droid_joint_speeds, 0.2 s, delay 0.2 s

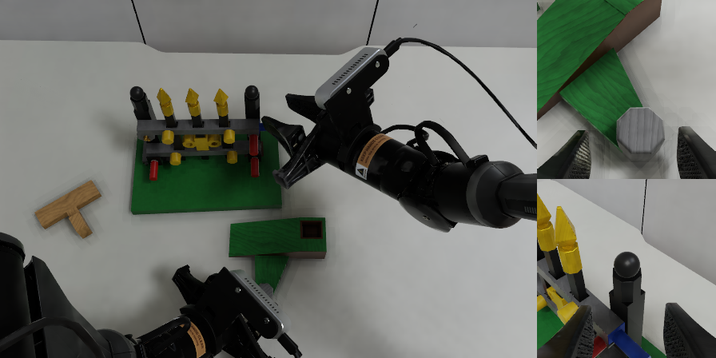R joints 26 106 -43 -29 -43 11, 382 -31 173, 64 70 -32, 74 -67 3, 37. L joints -70 117 -23 -25 -50 0, 184 5 31, 53 -53 -66, -71 -70 -1, 45. Camera 11 -14 700, 47 0 -89, 1 -100 0

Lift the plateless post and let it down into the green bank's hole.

[0.00, 0.00, 0.00, 0.00, 0.00, 0.00, 0.63, 0.00, 0.03, -0.04, 0.00, 0.00, 0.00, 0.56]
